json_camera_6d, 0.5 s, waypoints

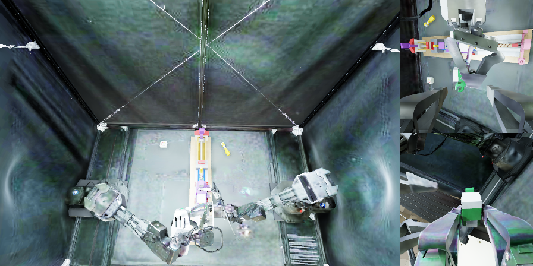R -41 330 909, -100 -1 3, 3 -6 100, 22. L -60 332 859, 13 -5 99, 0 100 6, 56. Camera 1216, 2 -45 -89
{"right": {"position": [-0.041, 0.330, 0.909], "rotation": [0.013, -0.998, -0.063, 0.028, -0.063, 0.998], "gripper": 0.022}, "left": {"position": [-0.060, 0.332, 0.859], "rotation": [0.992, 0.010, -0.127, -0.003, 0.998, 0.056], "gripper": 0.056}}

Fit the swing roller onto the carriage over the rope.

{"right": {"position": [-0.028, 0.286, 0.930], "rotation": [-0.217, -0.824, -0.524, 0.121, -0.555, 0.823], "gripper": 0.000}, "left": {"position": [-0.059, 0.332, 0.859], "rotation": [0.992, 0.016, -0.127, -0.009, 0.998, 0.057], "gripper": 0.057}}
